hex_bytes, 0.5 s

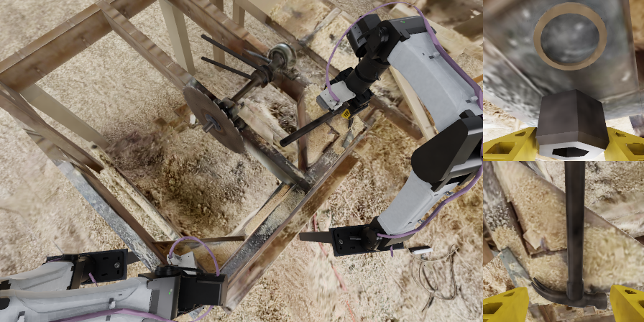R 308 588 353, -8 99 -6, -54 1 84, 58. L -79 693 -162, 14 93 -35, 92 0 38, 45. Camera 722, 5 96 29, 100 -5 0

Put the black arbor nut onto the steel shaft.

8008008008008008006257A580A5157BC83788EF51
